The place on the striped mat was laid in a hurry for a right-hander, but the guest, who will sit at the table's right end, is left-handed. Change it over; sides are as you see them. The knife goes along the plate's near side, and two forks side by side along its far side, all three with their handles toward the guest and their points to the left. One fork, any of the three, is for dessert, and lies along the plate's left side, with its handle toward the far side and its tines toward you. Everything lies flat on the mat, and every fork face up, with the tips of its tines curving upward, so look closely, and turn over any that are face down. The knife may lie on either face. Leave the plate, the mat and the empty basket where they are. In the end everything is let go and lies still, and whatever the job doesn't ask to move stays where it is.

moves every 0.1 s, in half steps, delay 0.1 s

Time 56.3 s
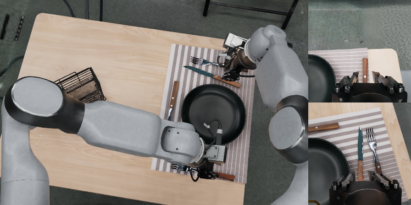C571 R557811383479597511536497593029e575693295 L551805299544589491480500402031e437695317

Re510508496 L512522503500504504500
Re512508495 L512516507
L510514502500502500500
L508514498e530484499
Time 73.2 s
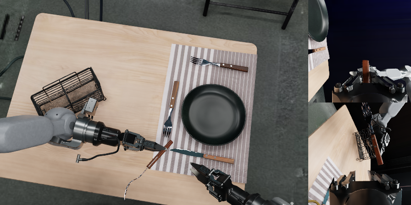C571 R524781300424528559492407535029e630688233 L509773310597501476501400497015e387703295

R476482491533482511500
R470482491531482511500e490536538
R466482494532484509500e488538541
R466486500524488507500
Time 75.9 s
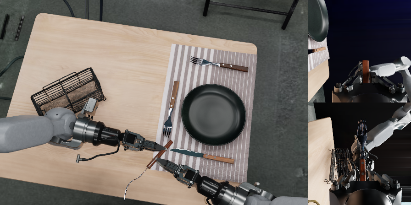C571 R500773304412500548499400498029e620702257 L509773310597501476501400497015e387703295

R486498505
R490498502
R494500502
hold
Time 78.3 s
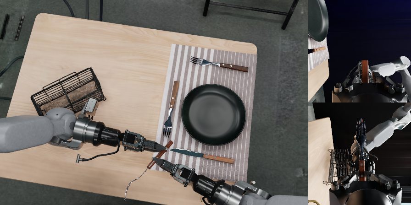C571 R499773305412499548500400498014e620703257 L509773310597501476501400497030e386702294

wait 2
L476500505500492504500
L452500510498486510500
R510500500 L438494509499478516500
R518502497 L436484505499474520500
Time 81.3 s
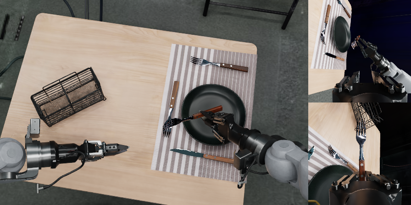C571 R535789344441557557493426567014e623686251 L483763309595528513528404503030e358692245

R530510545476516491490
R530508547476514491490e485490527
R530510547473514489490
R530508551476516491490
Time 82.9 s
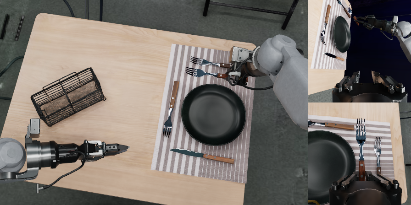C571 R558803378475595517515487598014e594689285 L483763309595528513528404503030e358692245

R517518519
R511524512496504500490
R508526506
R508520508498502498490
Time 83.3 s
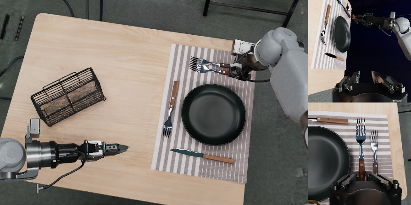C571 R561807381476596515517489598014e589693289 L483763309595528513528404503030e358692245

R506516506
R502514506498500500490
R504516504496502500490
R504514504
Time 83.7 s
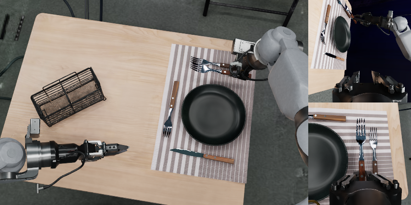C571 R562809383477596514518490598014e586697290 L483763309595528513528404503030e358692245

R502512504
R502508502
R500506500
R498504498
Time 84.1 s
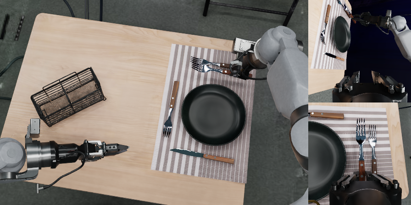C571 R563811384478596514519490598014e584699291 L483763309595528513528404503030e358692245

R496502498
R496502498
R496502498
R498502498
hold
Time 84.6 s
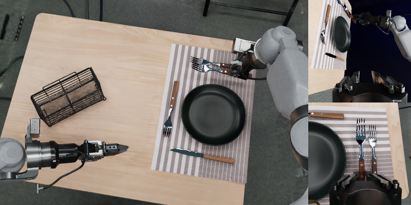C571 R562811383477596514519491598014e584699291 L483763309595528513528404503030e358692245

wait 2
R500506500
R500512498498500498490
R500514498
R502514500
R506516500
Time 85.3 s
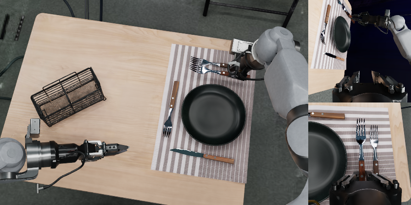C571 R562813383477597513519491598014e583701291 L483763309595528513528404503030e358692245

R504514500
R502512500
R504514502
R504514502
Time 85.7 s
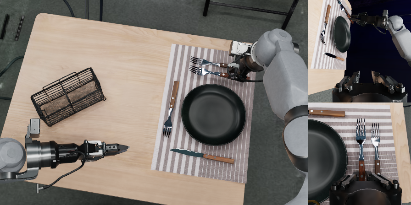C571 R562816383478597512519492598014e582703292 L483763309595528513528404503030e358692245

R504514502
R504514502
R504512502
R504512500
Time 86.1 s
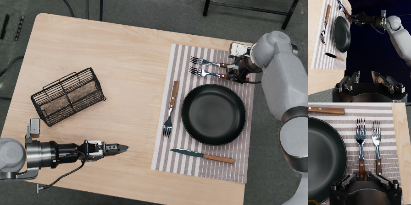C571 R562819383478597512519492598014e581705292 L483763309595528513528404503030e358692245

R504510502
R502508502
R502502502e504510496
Re508506496
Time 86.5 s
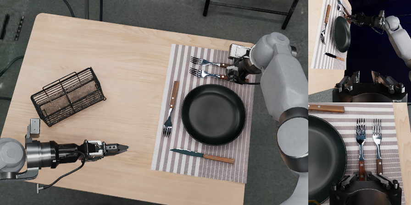C571 R562820383478597513518491598014e580706292 L483763309595528513528404503030e358692245

hold
R504500498
R504500498
R504500500
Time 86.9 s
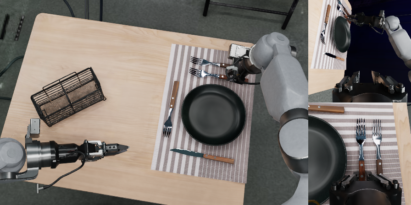C571 R562820383478597512519492598014e581707292 L483763309595528513528404503030e358692245

hold
hold
hold
hold
R500500500500500500517
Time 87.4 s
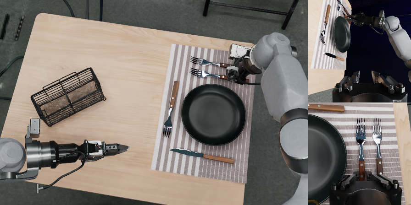C571 R562820383478597513519492598014e581707291 L483763309595528513528404503030e358692245

R500500500500500500517
R500500500500500500514
hold
hold
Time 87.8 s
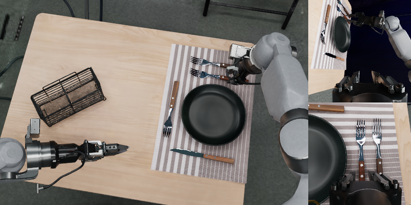C571 R562820383478597513519492598029e581706291 L483763309595528513528404503030e358692245

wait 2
R500480500
R500462500
R502440494
R503432484
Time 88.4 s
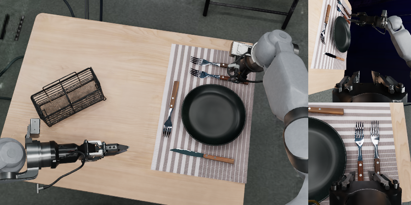C571 R563813383478597513519491598029e585701290 L483763309595528513528404503030e358692245

R510426465
R514426449
R515430437e578442444
R511432437e571450441
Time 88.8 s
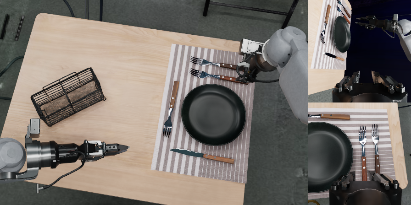C571 R568798374479597513520491598029e596689283 L483763309595528513528404503030e358692245

R496458462
R491486486
R492502494
hold
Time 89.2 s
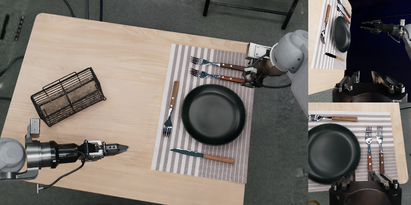C571 R568793370478597513519491598029e603684278 L483763309595528513528404503030e358692245

hold
hold
hold
hold
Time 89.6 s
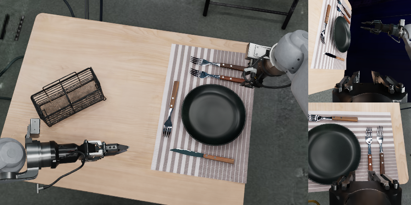C571 R567793370478597513519491598029e603684278 L483763309595528513528404503030e358692245

hold
hold
hold
hold
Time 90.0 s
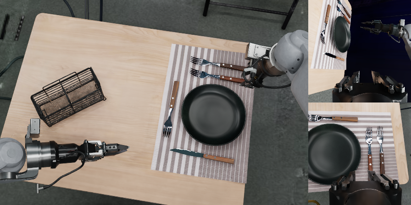C571 R567793370478597513519491598029e603684278 L483763309595528513528404503030e358692245

hold
hold
hold
hold
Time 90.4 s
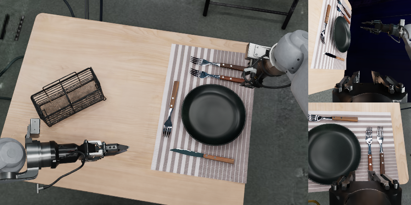C571 R567793370478597513519491598029e603684278 L483763309595528513528404503030e358692245

done
